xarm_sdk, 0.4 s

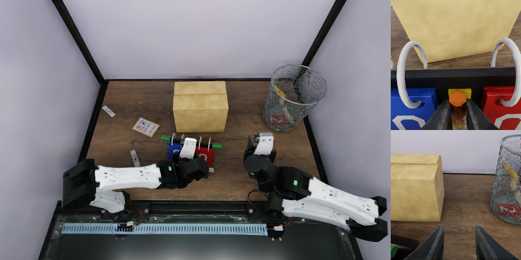R 201 -202 272, 96 2 -28, 2 -100 1, 28. L 214 37 159, 84 -14 -52, -18 -98 -1, 13. Camera -172 3 959, 52 1 -86, 0 -100 -1
right.set_servo_cartesian([200.9, -201.7, 271.8, 178.5, -73.7, 2.7])
right.set_gripper_position(254)
left.set_servo_cartesian([213.9, 36.5, 158.6, -178.7, -58.7, -11.2])
left.set_gripper_position(120)

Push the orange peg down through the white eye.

right.set_servo_cartesian([200.9, -201.7, 271.8, 178.5, -73.8, 2.8])
left.set_servo_cartesian([209.3, 35.8, 148.4, -179.5, -58.7, -10.7])
left.set_gripper_position(0)
